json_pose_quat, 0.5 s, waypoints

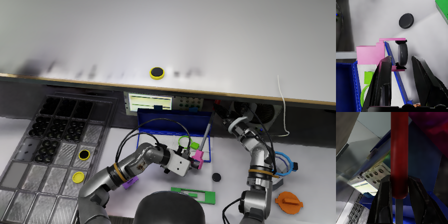R 473 -117 173, 80 60 -11, 32 -57 -76, 18. L 295 -41 76, 13 -79 -60, -81 26 -52, 22. Camera -23 10 820, 57 5 -82, 10 -99 1
{"right": {"position": [0.473, -0.117, 0.173], "rotation": [0.458, -0.740, 0.084, -0.485], "gripper": 0.018}, "left": {"position": [0.295, -0.041, 0.076], "rotation": [0.151, 0.439, -0.780, 0.421], "gripper": 0.022}}

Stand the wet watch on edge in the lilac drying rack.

{"right": {"rotation": [0.459, -0.740, 0.084, -0.485], "gripper": 0.000}, "left": {"position": [0.297, -0.050, 0.063], "rotation": [0.152, 0.442, -0.780, 0.416], "gripper": 0.021}}
